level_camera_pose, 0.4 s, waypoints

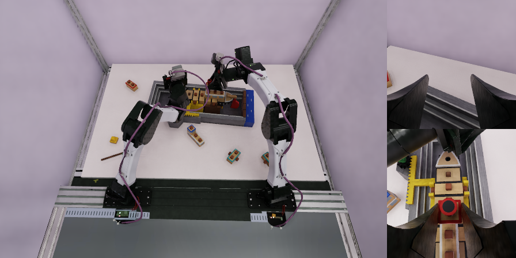R 60 756 652, -92 37 12, 13 1 99, 31. L -119 766 727, -33 -17 93, 94 0 33, 60. Camera 935, -1 88 48, 100 2 0
R515689413408537512513501599031 L470691432467483593594500533060

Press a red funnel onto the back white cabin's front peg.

R514692411407535512512498599000 L470691432468483593595500532060
